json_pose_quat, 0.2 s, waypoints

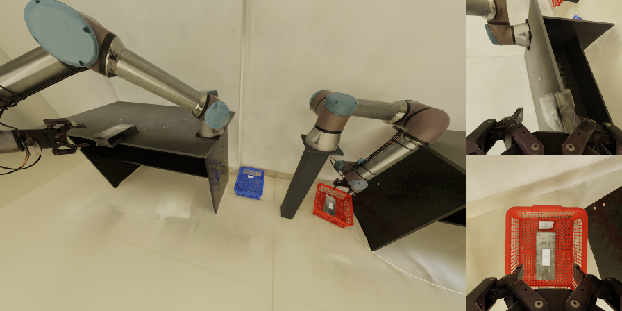R 161 -697 219, -1 1 -100, -35 -94 0, 88. L -299 778 815, 90 -27 -34, -27 28 -92, 88. Camera -665 20 1112, 76 17 -62, 21 -98 0
{"right": {"position": [0.161, -0.697, 0.219], "rotation": [0.003, -0.984, 0.178, 0.003], "gripper": 0.088}, "left": {"position": [-0.299, 0.778, 0.815], "rotation": [0.384, -0.424, 0.701, -0.426], "gripper": 0.088}}

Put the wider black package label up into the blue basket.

{"right": {"rotation": [0.005, -0.983, 0.182, 0.002]}, "left": {"position": [-0.325, 0.786, 0.763], "rotation": [0.469, -0.482, 0.548, -0.497]}}
